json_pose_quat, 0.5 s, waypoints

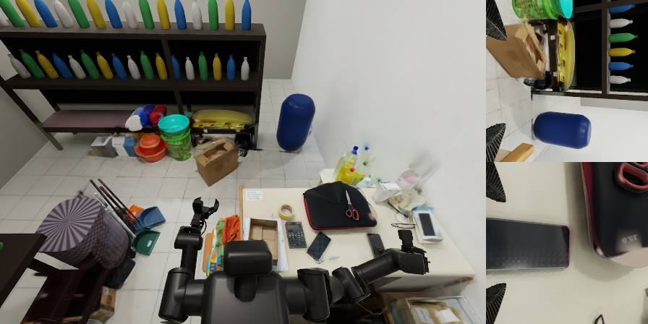R 273 -782 46, 51 -4 -86, -8 -100 0, 95. L 594 209 94, 95 -16 -26, -17 -99 1, 95. Camera -128 19 1186, 69 -2 -73, -1 -100 1
{"right": {"position": [0.273, -0.782, 0.046], "rotation": [0.012, 0.964, -0.036, 0.264], "gripper": 0.095}, "left": {"position": [0.594, 0.209, 0.094], "rotation": [0.056, 0.792, -0.062, 0.604], "gripper": 0.095}}

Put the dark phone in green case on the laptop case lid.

{"right": {"position": [0.302, -0.789, -0.004], "rotation": [0.017, 0.963, -0.054, 0.264]}}
